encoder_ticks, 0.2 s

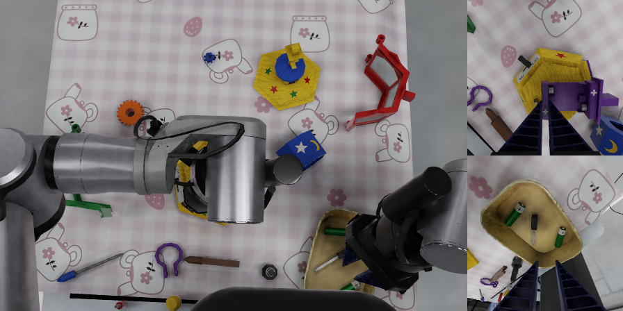R joints -75 -84 88 -136 -91 56 25, 170 -177 93, -18 19 -97, -76 -65 1, 26. L joints -73 32 -67 -109 63 104 -55, 311 61 88, 15 20 -97, 81 -58 0, 10. Camera 162 15 968, 21 1 -98, 3 -100 0
1195,1095,3045,497,1012,2685,2338,26,1218,2414,1289,804,2760,3230,1426,10

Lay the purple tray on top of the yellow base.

1232,1079,3065,471,1075,2650,2392,26,1186,2428,1259,802,2781,3205,1414,0
